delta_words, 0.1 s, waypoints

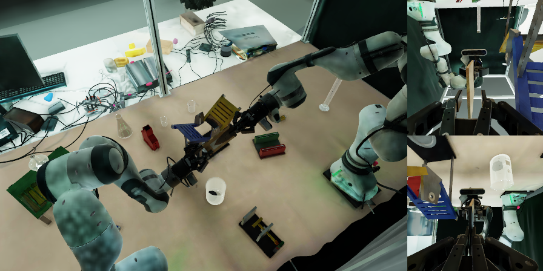R 116 867 670, -80 37 -48, 51 -1 -86, 5. L 15 909 614, 78 -42 47, -52 0 86, 40. Camera 1154, 0 80 60, 100 0 0

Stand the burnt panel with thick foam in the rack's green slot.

R left 2 up 1 away 1 tipaway 1 close 5 L left 2 down 3 near 1 tipaway 0 close 1
